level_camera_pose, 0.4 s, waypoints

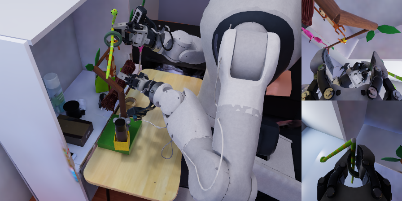R -127 451 831, -92 -38 -11, -39 92 9, 9. L -84 605 763, -69 14 71, -63 -60 -49, 88. Camera 957, 0 69 73, 100 0 0
R468613458408462489461592509009 L479651441431514571437440451088

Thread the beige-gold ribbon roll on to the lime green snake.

R468613458408462490461592509000 L483657450442525577422457455089
